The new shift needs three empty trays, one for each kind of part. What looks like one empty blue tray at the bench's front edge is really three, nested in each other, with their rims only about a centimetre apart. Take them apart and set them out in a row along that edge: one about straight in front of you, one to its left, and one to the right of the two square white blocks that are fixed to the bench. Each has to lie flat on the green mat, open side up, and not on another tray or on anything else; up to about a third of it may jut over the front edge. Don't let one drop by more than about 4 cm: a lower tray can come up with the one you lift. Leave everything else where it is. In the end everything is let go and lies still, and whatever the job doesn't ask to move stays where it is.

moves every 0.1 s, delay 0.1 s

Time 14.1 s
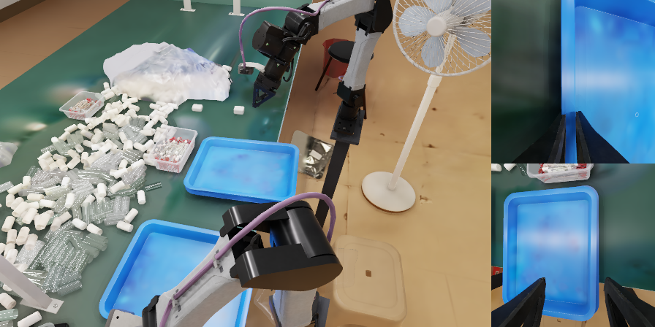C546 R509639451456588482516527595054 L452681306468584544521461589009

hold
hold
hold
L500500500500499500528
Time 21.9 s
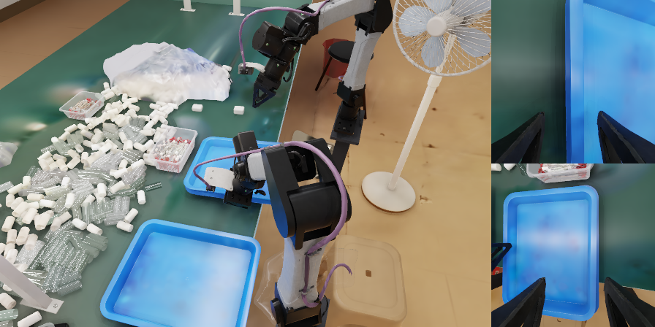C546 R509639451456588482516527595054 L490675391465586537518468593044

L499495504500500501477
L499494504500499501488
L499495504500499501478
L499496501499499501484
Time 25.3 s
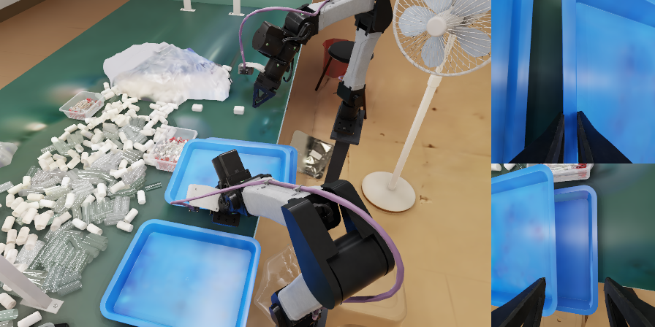C546 R509639451456588482516527595054 L481667372462581545515457589011

L498505468496510498490
L502506479496509498490
L507506491497509498490
L508506496497507497490
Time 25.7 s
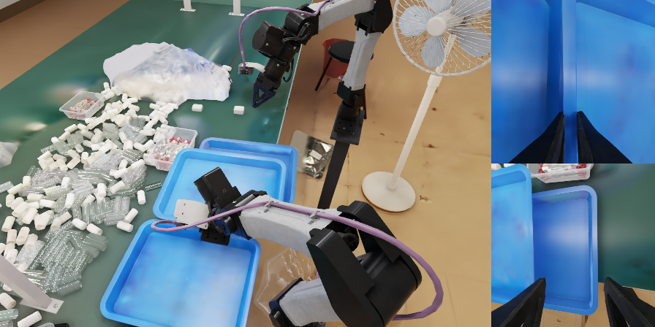C546 R509639451456588482516527595054 L477666361462581546518458589011

L507505499498505497490
L505504499498504498490
L504504499498503498490
L504504499498502498490
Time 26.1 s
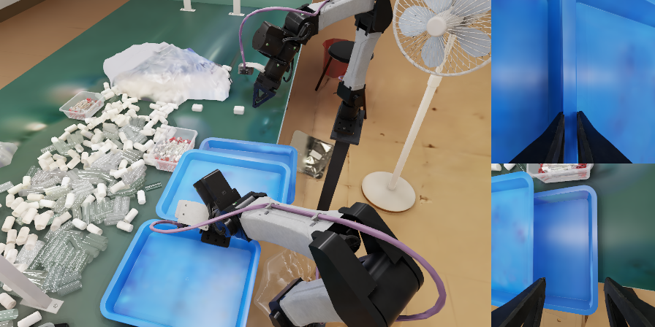C546 R509639451456588482516527595054 L478667361464581546521459589011

L504504499499502498490
L502503500
L501502500
L501502500
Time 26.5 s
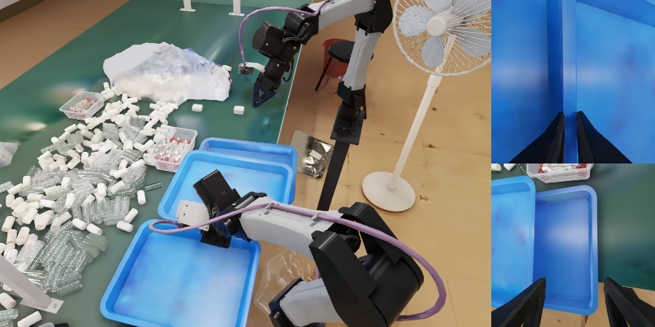C546 R509639451456588482516527595054 L479667360466582547523459588011

hold
hold
hold
hold
hold
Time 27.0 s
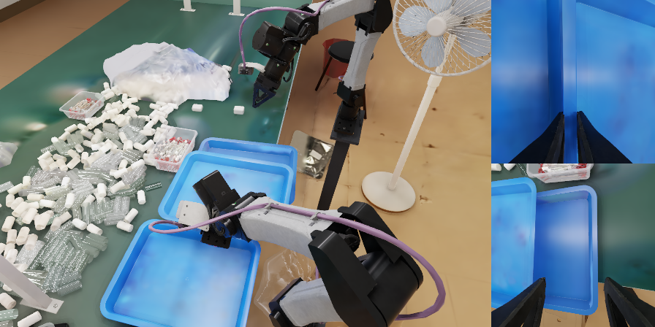C546 R509639451456588482516527595054 L479668360467582546523459588011

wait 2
R499506501498500501500
R498512501496501502500
R496528504492502505494
R493535505487503509494
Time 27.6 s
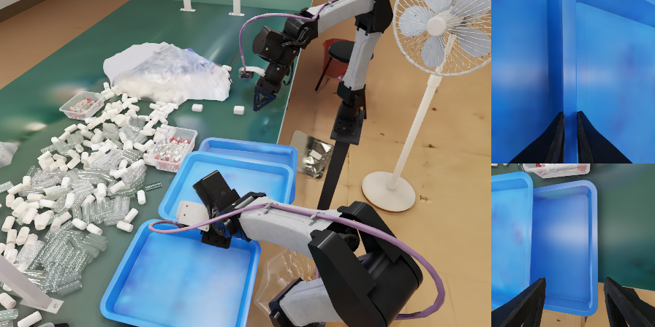C546 R510644450458589481516528595053 L479668360467582546523459588011

R487541507483504514492
R480540504480504517495
R474536500478504520494
R471530497478504522500
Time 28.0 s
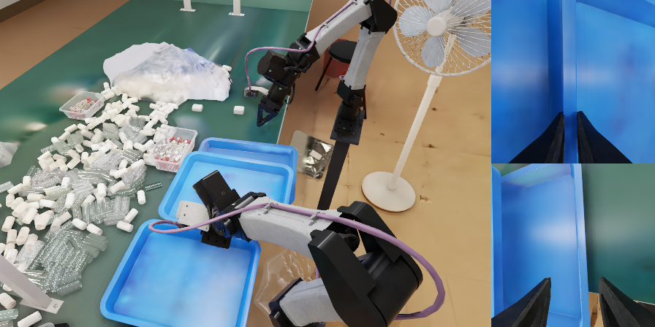C546 R513664455454585474520538590043 L479668360467582546523459589011

R468521494480503520500
R469515492484502518500
R468505490488501515500
R471502490492500513500
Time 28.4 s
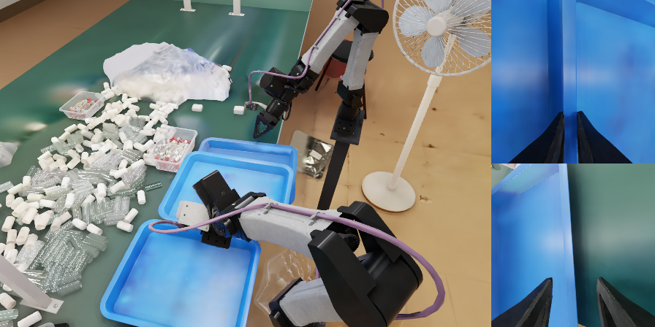C546 R509678456444575464519554582041 L479668360467582546523459589011

R473503490495500509500
R477508491496500507500
R480507492497500505500
R480503493497500505500
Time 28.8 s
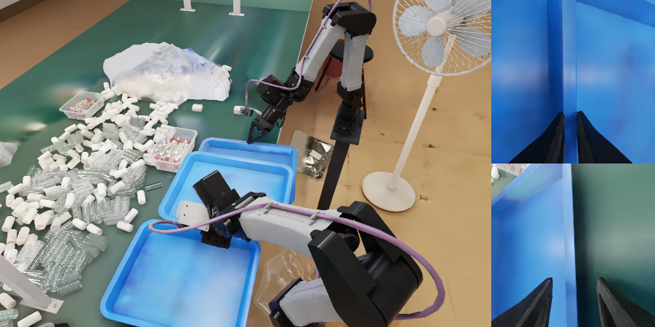C546 R504683454440570461516558580041 L479668360467582546523459589011

R481495495498501505500
R485493496498500505500
R488493497498500504500
R491496498499500503500
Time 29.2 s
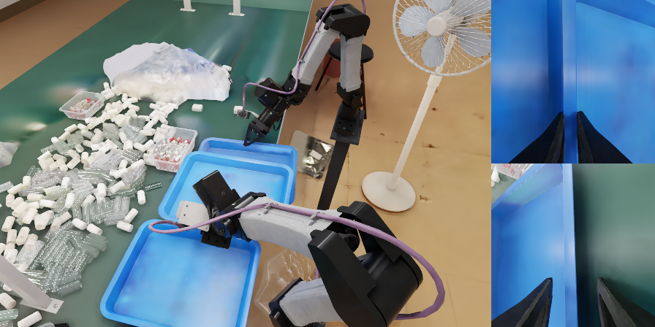C546 R501683453439569461515559579041 L479668360467582546523459589011

R492497498
R492497498
R494497498
R496498499
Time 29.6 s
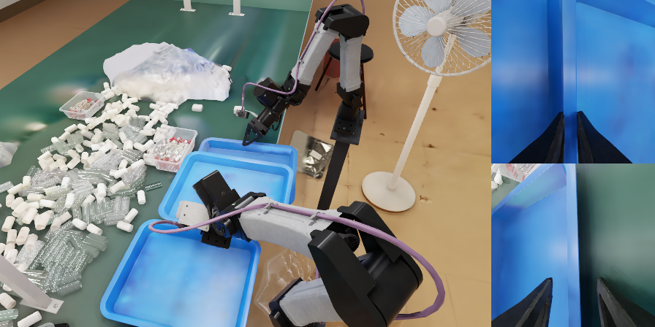C546 R500683452438567461514559579041 L479668360467582546523459589011

R498499500
hold
hold
hold
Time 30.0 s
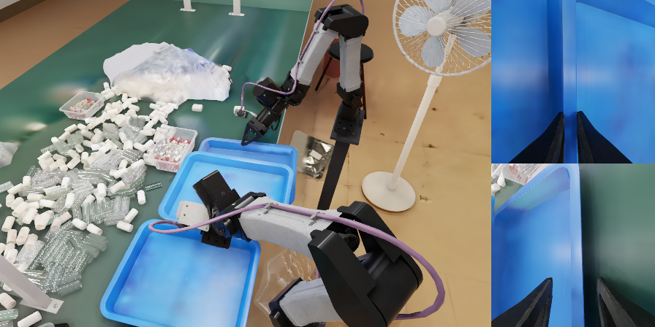C546 R499683452437567460514560579041 L479668360467582546523459589011

R500500500500500500460
R500500500500500500460
R500500500500500500482
R500500500500500500491
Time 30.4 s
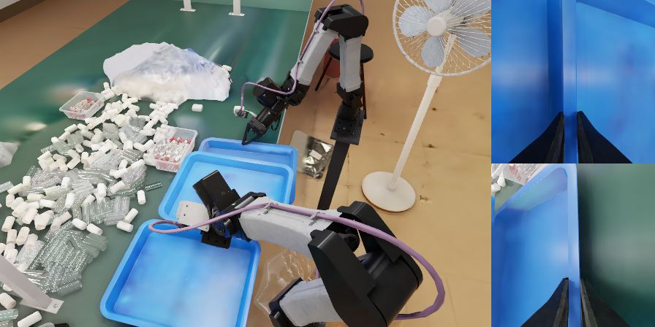C546 R499683452437567460514560579010 L479668360467582546523459589011

R500500500500500500491
R500500500500500500491
R500496500499500500491
R500492500498500500491
R500489500497500500491
R501486499496500501491
R501487498497500501491
R501487498497500501491
R500488499
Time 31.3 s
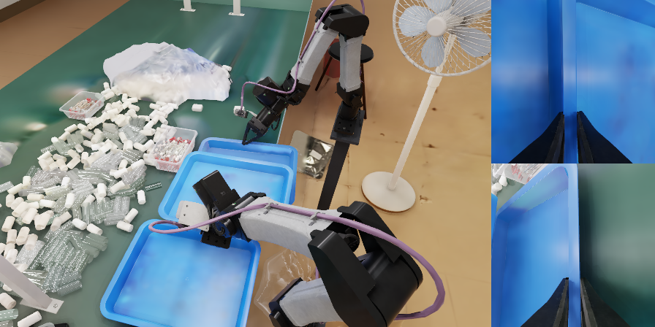C546 R499682452437566459513561578010 L479668360467582546523459588011

R500489499
R500489499
R500489499
R500490499
R499493500
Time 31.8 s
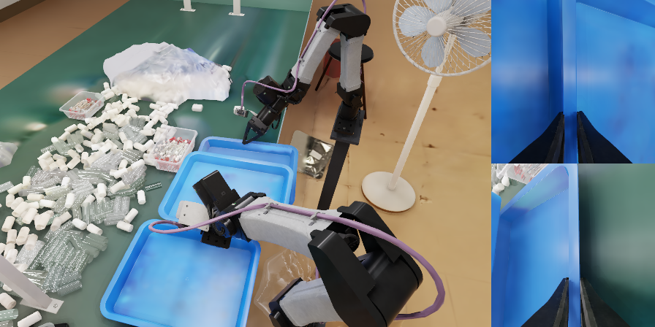C546 R500681451438566458513562578010 L479668360467582546523459588011

R498495500
R498496500
R498496500
R498496500
R498496500
R498497500
R498497500
R498498500
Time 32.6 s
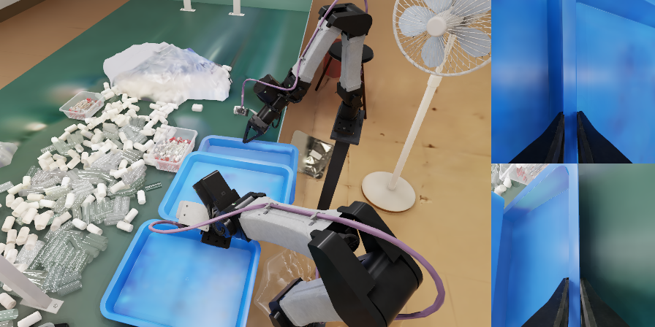C546 R500680452438566458514562577010 L479668360467582546523459589011

R498498499
R498498499
R498498499
R499498499
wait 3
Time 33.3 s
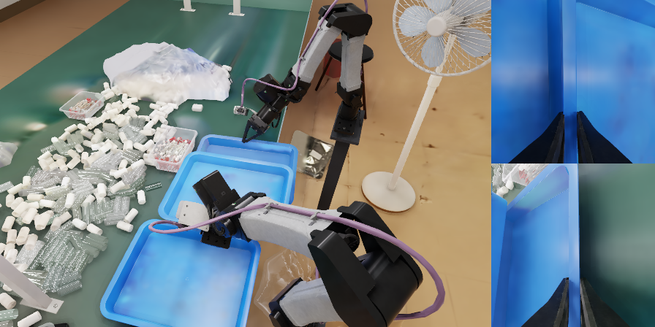C546 R499679451437565458513562577010 L479668360467582546523459589011

hold
hold
R502501506
R504500512
R509500529
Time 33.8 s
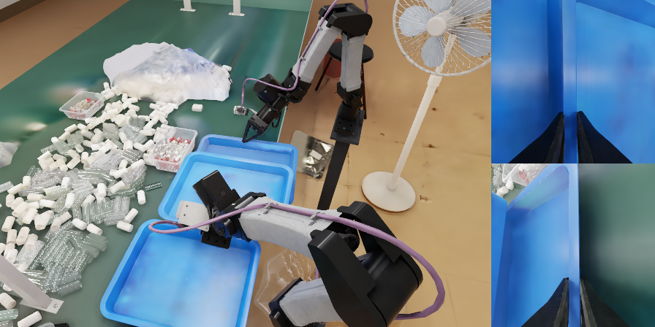C546 R500679452437565458514562577010 L479668360467582546523459589011

R513499541500500501492
R520499555
R524499562500498501492
R527494564500497501492
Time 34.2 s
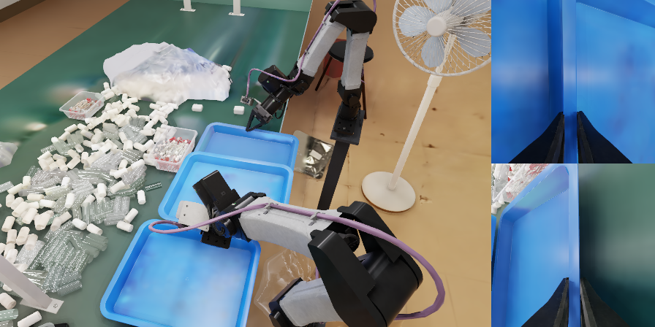C546 R503679469433564463519563576010 L479668360467582546523459589011

R530493561500495499492
R533492557499493498492
R535495555498493497492
R534499554497491495492
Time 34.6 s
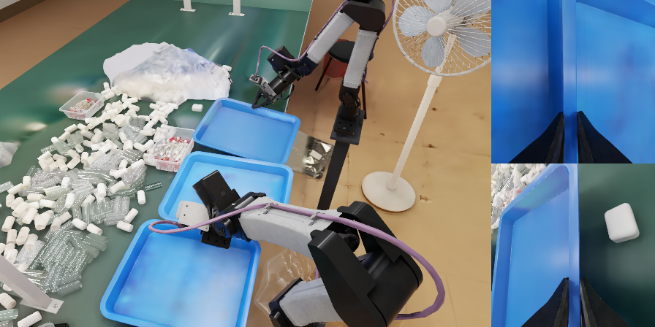C546 R509674497427562471522561576010 L479668360467582546523459589011

R530498552496489496492
R527500552494487497492
R528507549492486496492
R531512545489486495492
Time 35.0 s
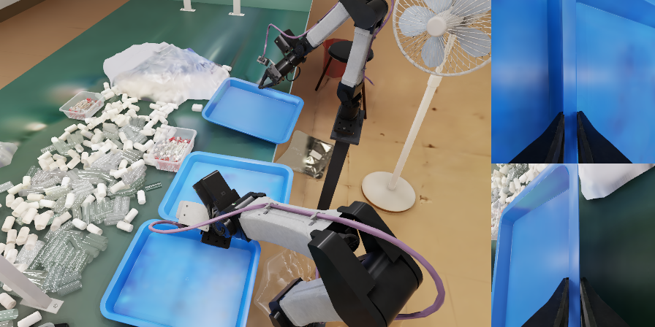C546 R516670525426563477524557579010 L479668360467582546523459589011

R531511541487487496492
R529507540486488497492 L501500506
R529506541486489498492 L503501513
R529507543486491497492 L506502529
